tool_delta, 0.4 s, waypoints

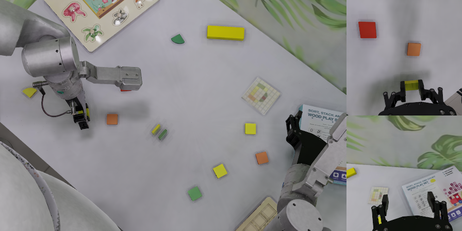R 273 811 160, 38 57 72, 87 3 -49, 71. L -203 957 226, 3 99 -14, 18 -15 -97, 24. Camera 1004, 0 98 22, 100 0 0

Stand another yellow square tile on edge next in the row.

L544508494484538530493
